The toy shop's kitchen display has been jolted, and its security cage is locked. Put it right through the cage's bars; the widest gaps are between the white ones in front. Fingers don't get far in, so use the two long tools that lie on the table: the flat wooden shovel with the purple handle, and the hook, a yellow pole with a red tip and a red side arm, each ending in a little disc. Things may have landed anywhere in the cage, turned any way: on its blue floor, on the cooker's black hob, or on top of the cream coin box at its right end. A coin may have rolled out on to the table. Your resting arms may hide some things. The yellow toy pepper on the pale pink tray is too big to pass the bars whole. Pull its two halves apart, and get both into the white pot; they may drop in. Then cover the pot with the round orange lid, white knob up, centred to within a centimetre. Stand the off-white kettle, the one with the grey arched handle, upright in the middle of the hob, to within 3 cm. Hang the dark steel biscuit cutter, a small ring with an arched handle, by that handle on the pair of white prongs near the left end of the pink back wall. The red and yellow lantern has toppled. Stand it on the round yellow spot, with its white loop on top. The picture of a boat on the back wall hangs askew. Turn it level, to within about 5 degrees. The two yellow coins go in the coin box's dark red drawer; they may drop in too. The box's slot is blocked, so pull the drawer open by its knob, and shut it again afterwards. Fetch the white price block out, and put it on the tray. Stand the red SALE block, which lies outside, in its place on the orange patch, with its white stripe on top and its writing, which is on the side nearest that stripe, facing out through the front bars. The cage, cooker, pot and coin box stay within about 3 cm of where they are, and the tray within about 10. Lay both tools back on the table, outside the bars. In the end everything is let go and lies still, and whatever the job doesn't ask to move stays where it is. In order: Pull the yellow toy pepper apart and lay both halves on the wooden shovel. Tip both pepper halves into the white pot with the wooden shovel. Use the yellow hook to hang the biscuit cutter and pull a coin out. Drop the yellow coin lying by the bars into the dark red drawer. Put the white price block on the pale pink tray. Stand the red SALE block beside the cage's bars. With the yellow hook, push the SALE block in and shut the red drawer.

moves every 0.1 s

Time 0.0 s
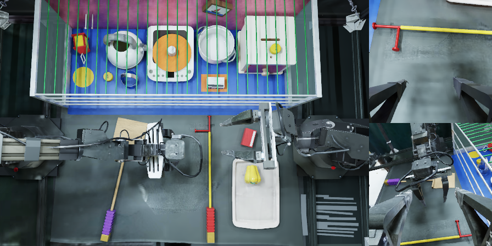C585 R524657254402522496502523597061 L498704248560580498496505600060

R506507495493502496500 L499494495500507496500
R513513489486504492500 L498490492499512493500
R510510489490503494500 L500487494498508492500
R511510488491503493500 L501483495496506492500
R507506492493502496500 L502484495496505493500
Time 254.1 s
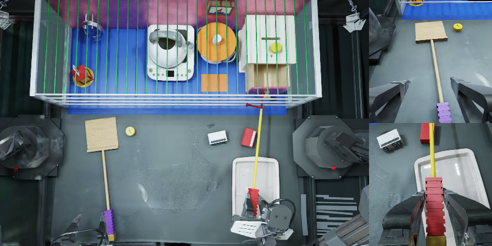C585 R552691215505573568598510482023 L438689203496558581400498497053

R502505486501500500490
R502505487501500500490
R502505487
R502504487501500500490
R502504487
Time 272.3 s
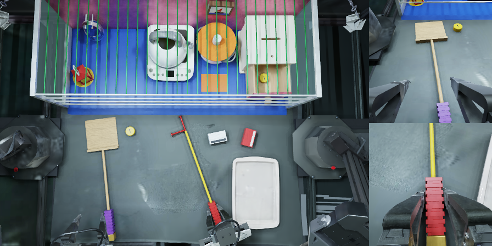C585 R526714202474565571594500534023 L438689203496558581400498497053

R498500499
R497500500
R497500500
R498500499
R498500499
R497500499
R497500499
R498500499
R498500499
R498500499
R497500499
R497500500
R498500499
R498500499
R497500499
R497500499499499501532
R497500499499499501532
R498500500499499501526
R498499500499500500507
R498498501
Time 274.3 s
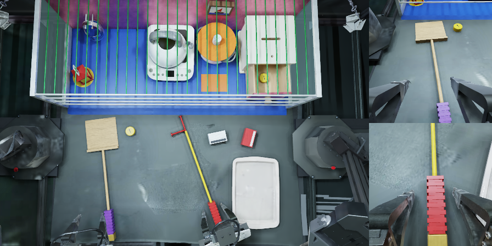C585 R526714201474566570594501534054 L438689203496558581400498497053

R498498501
R499498501
R497483500
R497468501
R488464511500497501500
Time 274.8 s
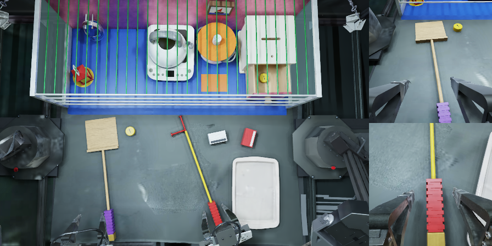C585 R526710201474566571594500534054 L438689203496558581400498497053

R479467521500496502500
R480478521500496502500
R478489526501496501500
R474494527501493501500
R469496531501492501500
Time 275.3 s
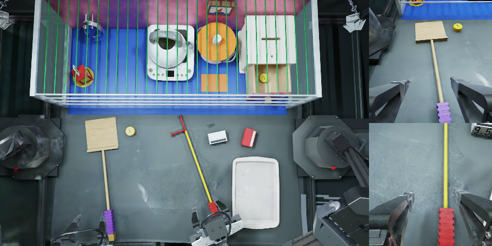C585 R516704210468565569591501541054 L438689203496558581400498497053

R476496525500495501500
R476496526500495501500
R474495527501493501500
R470496530501491501500
R477495525501494501500
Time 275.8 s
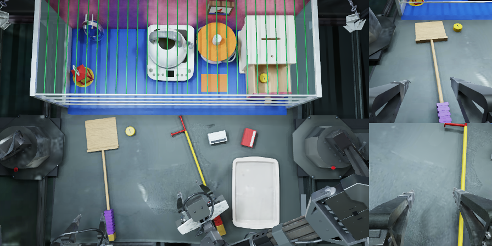C585 R505704221462565566587501549054 L438689203496558581400498497053

R477497526501494500500
R474499527501493500500
R471500530501492500500
R478500526502495500500
R477501525502494500500
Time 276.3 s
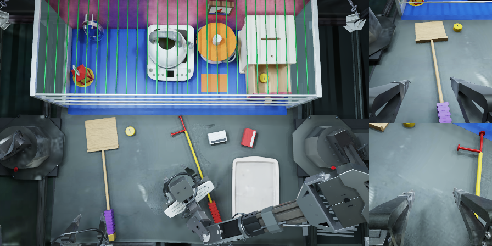C585 R495704232457564563583501555054 L438689203496558581400498497053

R473501524501492500500
R469502528501491500500
R474501525501495500500
R474501525501495500500
R471500525501493501500
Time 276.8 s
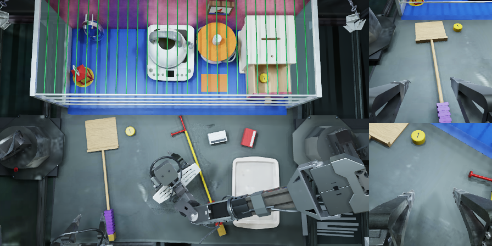C585 R484705241452564559578500563054 L438689203496558581400498497053

R467500528501491501500
R476500524501494501500
R475499524501494501500
R473500524501493500500
R472500524501493500500
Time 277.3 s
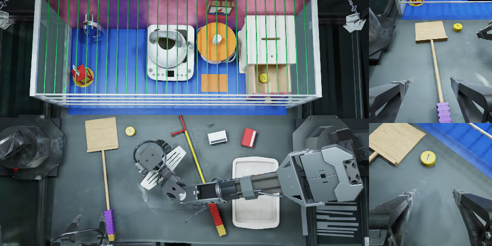C585 R473706251446564555571500570054 L438689203496558581400498497053

R475499524501494501500
R479498521501495501500
R482498515501495501500
R485499512501496501500
R488498510501497501500
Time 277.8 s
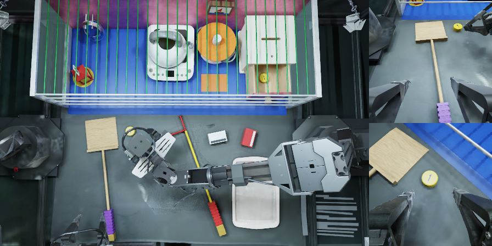C585 R466706258442563552567500574054 L438689203496558581400498497053

R489498509
R490498508500497501500
R492498507
R494494503
R496492500
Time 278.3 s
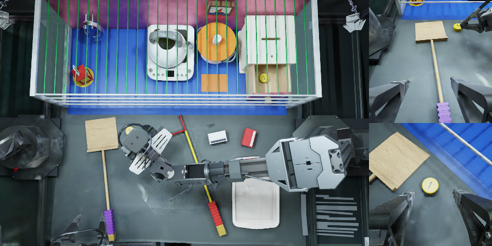C585 R464706260441563551566500575054 L438689203496558581400498497053

R496493499
R496494500
R497494500
R497495501
R497495501
R497494500
R497495501
R497494501
R497495501
R497494501
R497495500
R497495500
R497495501
R498495501
R497495501
R497495501
R498495501
R497495500
R497495501
R494504505
R492512509
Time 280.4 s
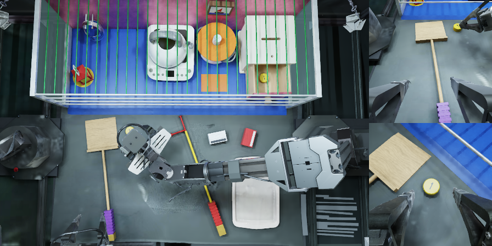C585 R463706260441563551565500576054 L438689203496558581400498497053

R493511509
R492510509
R492510509
R493508506
R494507505
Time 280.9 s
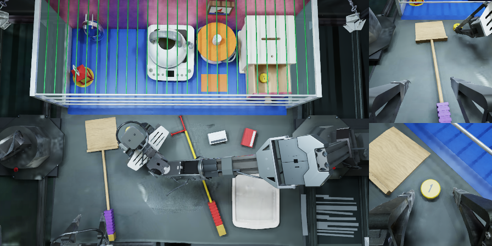C585 R461712262441563551565499576054 L438689203496558581400498497053

R493505505
R494503504
R495503505
R495504505
R496506505
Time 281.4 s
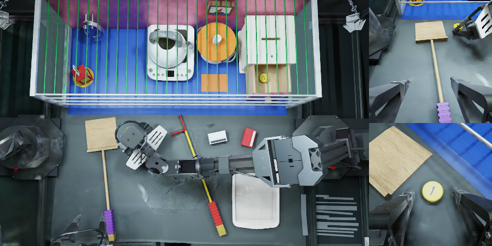C585 R459714263441562551565500576054 L438689203496558581400498497053

R497506505
R499504502
R500503499
R500504500
R500504500
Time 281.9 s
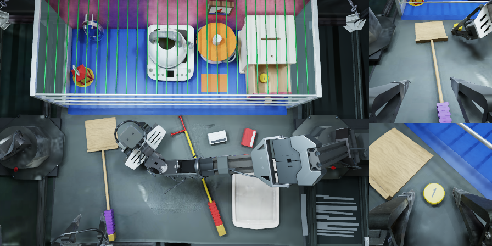C585 R458714263440562551565501576054 L438689203496558581400498497053

R500504501
R500504501
R500504501
R500504501
R501503501
R501504501
R501503500
R501504500
R501504500
R501504500
R501504500
R501504500
R500503500
R501504500
R501504500
R501504500500500500460
R501503500500500500460
R502503502500500499472
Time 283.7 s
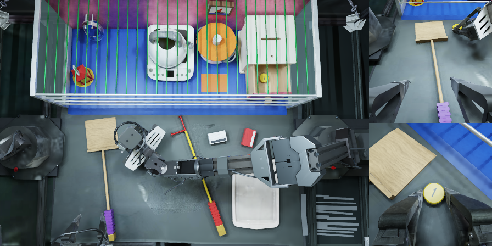C585 R458714262439562550564501577029 L438689203496558581400498497053

R502503503500500499484
R502503503500500499484
R503504503500501499484
R502486501
R502470499500500501490
R512462500501503502490
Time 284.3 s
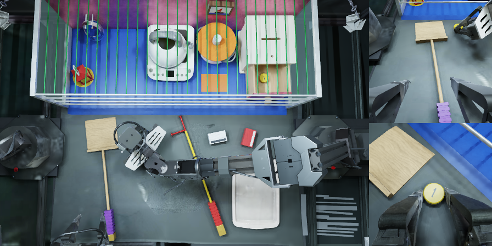C585 R459713262441563551565499576029 L438689203496558581400498497053

R521455501503505504490
R531461502505507505490
R536470499506507505490
R539475501507507505490
R525479500505504504490
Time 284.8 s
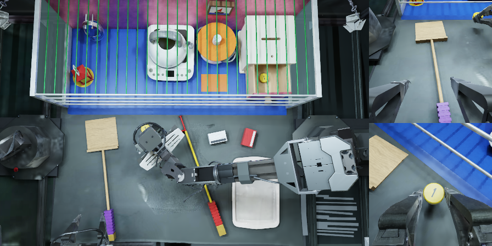C585 R474705264446557561573497568029 L438689203496558581400498497053

R525480501506504504490
R532481504506506505490
R539480504507508506490
R526482500505505505490
R526483501505505504490
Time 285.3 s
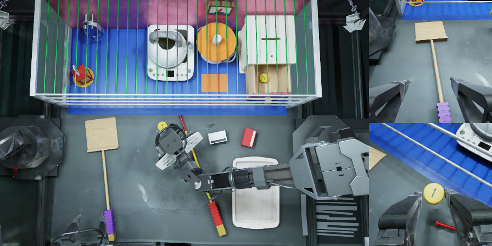C585 R487702266450550571580495560029 L438689203496558581400498497053

R532483503506506504490
R539482505507508505490
R527486501505505504490
R527486501505505504490
R533485504506506504490
